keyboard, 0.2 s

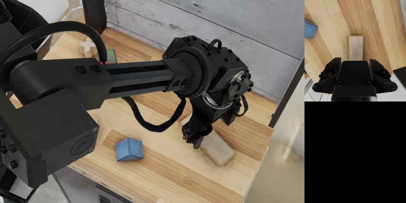R 83 562 271, 0 100 1, 77 -1 64, 51. Camera 611, 0 87 49, 100 0 0

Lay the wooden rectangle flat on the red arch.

> a1 f10 w2 q1 l1
